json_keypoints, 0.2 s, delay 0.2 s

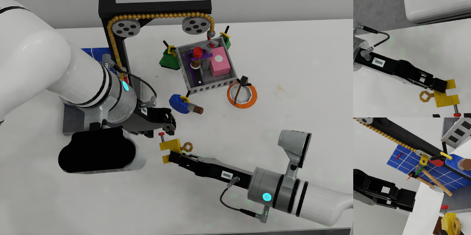R 314 39 123, 43 88 -22, 31 -37 -88, 12. L 343 69 187, 8 -37 -93, 7 93 -37, 31. Camera 102 53 794, 39 -2 -92, -6 -100 0
{"right": {"points": [262.7, -66.2, 149.6, 308.9, 45.1, 137.1, 318.7, 33.3, 109.1]}, "left": {"points": [333.8, 113.0, 298.3, 344.6, 92.2, 177.9, 341.0, 45.0, 196.5]}}

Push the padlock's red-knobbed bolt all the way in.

{"right": {"points": [277.5, -14.6, 176.1, 317.5, 88.9, 129.3, 328.3, 77.3, 117.1]}, "left": {"points": [345.7, 150.0, 294.7, 368.3, 106.9, 184.6, 354.8, 92.9, 189.1]}}
